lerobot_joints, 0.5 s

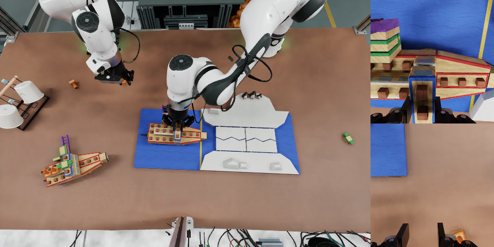R joints 28 -13 8 -149 4 136 36, 343 -283 174, 0 0 -100, -5 -100 0, 41. L joints -29 43 -23 -79 32 131 120, 581 -17 167, 27 -7 -96, 5 100 -6, 31. Camera 826 30 936, -33 -2 -94, 0 100 -2
{"right_j1.pos": 27.6, "right_j2.pos": -13.5, "right_j3.pos": 7.5, "right_j4.pos": -149.1, "right_j5.pos": 3.9, "right_j6.pos": 135.8, "right_j7.pos": 35.6, "right_grip.pos": 46, "left_j1.pos": -28.6, "left_j2.pos": 42.7, "left_j3.pos": -23.0, "left_j4.pos": -79.4, "left_j5.pos": 31.9, "left_j6.pos": 130.9, "left_j7.pos": 119.6, "left_grip.pos": 35}

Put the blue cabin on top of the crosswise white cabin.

{"right_j1.pos": 27.6, "right_j2.pos": -13.5, "right_j3.pos": 7.5, "right_j4.pos": -149.1, "right_j5.pos": 3.9, "right_j6.pos": 135.8, "right_j7.pos": 35.6, "right_grip.pos": 46, "left_j1.pos": -28.9, "left_j2.pos": 44.8, "left_j3.pos": -22.6, "left_j4.pos": -78.5, "left_j5.pos": 32.2, "left_j6.pos": 131.7, "left_j7.pos": 119.6, "left_grip.pos": 0}
